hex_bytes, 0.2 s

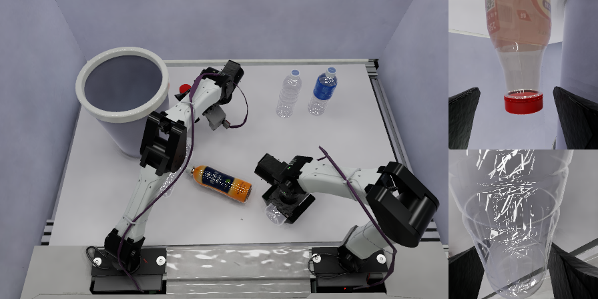R 168 938 313, 12 99 10, 69 -1 -72, 64. L -119 840 695, -53 72 46, -69 -4 -73, 86. Camera 964, 0 87 49, 100 0 0

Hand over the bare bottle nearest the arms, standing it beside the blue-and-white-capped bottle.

8008008008008008007188118067CA7FC7F9805000
